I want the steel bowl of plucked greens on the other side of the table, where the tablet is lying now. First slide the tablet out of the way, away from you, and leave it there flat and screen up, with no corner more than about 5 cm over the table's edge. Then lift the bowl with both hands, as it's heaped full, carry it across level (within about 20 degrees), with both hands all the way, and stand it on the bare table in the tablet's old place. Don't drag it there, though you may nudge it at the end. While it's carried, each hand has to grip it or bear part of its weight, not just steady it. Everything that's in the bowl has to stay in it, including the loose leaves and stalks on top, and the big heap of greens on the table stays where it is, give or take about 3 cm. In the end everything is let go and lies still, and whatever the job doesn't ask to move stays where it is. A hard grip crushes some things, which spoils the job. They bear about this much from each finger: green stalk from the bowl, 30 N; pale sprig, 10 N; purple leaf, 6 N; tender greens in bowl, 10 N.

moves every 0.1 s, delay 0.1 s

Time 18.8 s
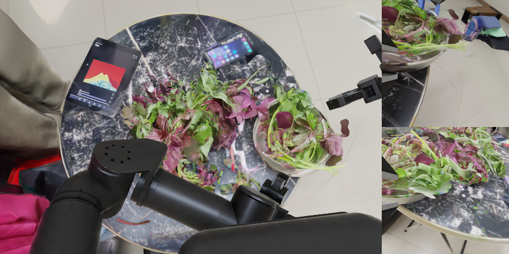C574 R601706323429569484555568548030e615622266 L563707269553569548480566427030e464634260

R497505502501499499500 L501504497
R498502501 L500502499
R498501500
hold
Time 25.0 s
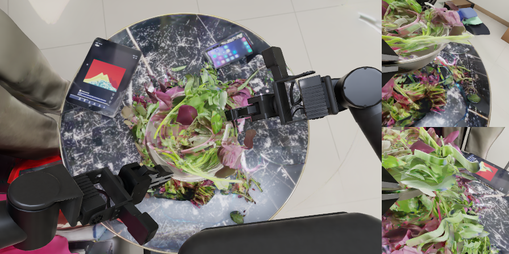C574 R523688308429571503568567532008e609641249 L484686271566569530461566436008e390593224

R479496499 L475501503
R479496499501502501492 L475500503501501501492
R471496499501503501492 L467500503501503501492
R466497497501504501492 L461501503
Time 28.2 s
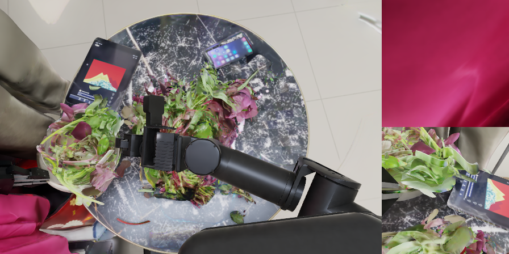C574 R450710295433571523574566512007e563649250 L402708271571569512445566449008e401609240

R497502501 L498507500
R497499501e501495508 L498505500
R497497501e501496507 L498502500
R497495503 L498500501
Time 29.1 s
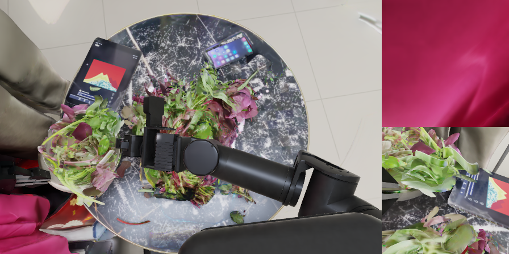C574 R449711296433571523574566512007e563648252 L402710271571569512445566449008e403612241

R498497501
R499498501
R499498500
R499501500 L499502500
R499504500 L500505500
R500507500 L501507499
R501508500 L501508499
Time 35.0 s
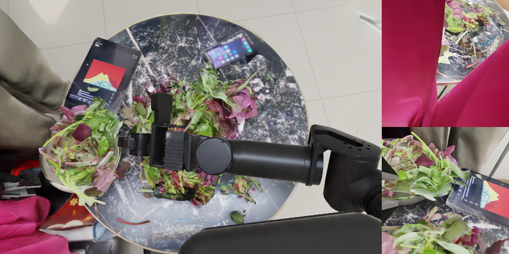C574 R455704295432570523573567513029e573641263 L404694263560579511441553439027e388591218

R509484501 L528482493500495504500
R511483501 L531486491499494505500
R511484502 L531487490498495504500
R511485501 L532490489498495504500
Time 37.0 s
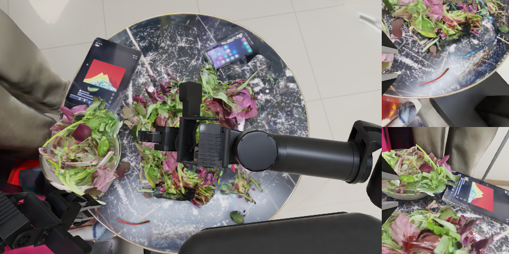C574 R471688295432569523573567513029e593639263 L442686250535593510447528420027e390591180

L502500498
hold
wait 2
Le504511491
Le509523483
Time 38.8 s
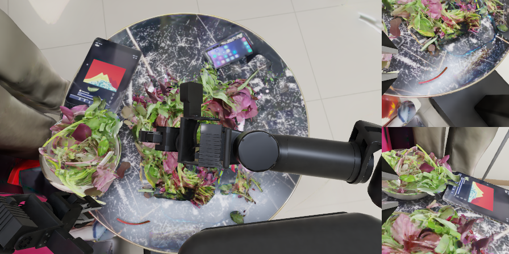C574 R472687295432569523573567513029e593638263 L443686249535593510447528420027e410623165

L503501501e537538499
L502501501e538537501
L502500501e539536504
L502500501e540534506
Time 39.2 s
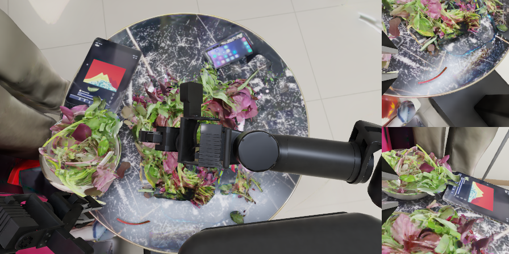C574 R472687295432569523573567513029e593638263 L443686249535593509447528420027e420633165

Le541533508
Le541531511
Le536526511
hold
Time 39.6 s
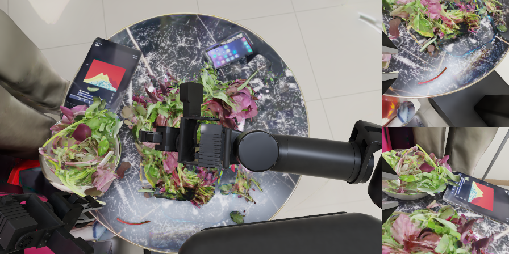C574 R472687295432569523573567513029e593638263 L443686250535593510447528420027e431642167

hold
L500501498
hold
hold
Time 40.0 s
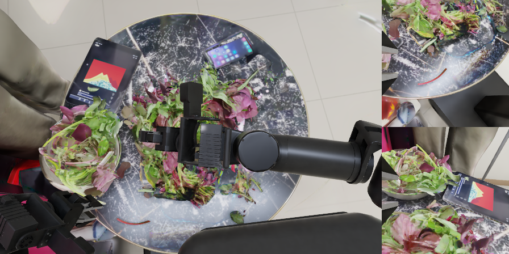C574 R472687295432569523573567513029e593638263 L443686250535593510447528420027e435645169

hold
hold
hold
hold
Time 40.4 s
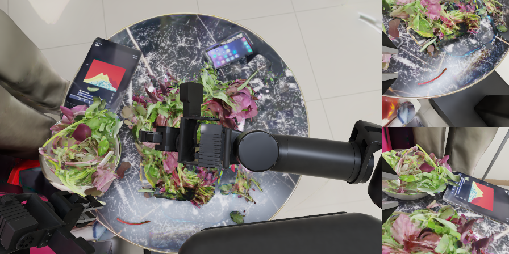C574 R472687295432569523573567513029e593638263 L443686250535593510447528420027e436646169

hold
hold
hold
hold
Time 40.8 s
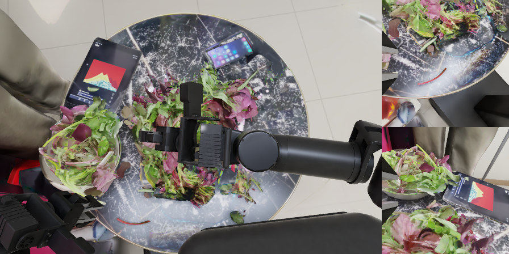C574 R472687295432569523573567513029e593638263 L443686250535593510447528420027e436646169

hold
hold
hold
hold
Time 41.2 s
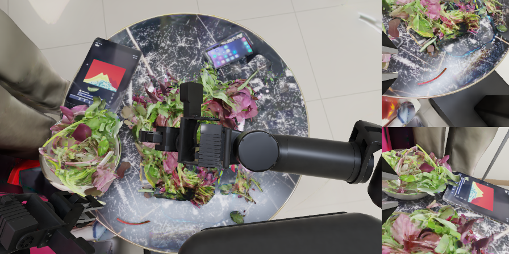C574 R472687295432569523573567513029e593638263 L443686250535593510447528420027e436646169

hold
hold
hold
hold
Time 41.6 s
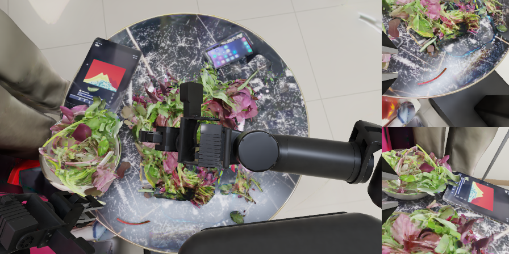C574 R472687295432569523573567513029e593638263 L443686250535593510447528420027e436646169

done
